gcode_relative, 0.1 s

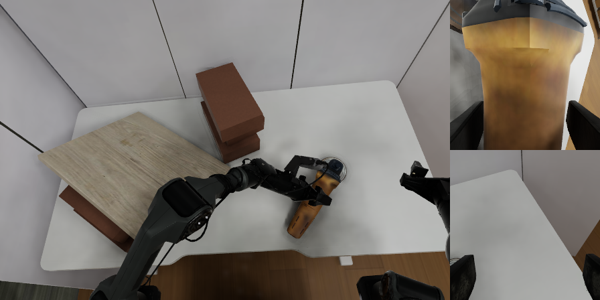R 220 -400 267, 76 -33 -56, -40 -92 0, 85. L 258 -199 43, -16 -79 -59, -53 -44 73, 67. Camera -4 -1 859, 47 7 -88, -4 -99 -10

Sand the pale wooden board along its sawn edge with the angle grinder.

T1 G91 G1 X0.0 Y0.0 Z0.0 A0.0 B0.0 C0.0 S85.1
T2 G91 G1 X0.5 Y-0.2 Z0.5 A0.0 B-0.1 C0.0 S62.5
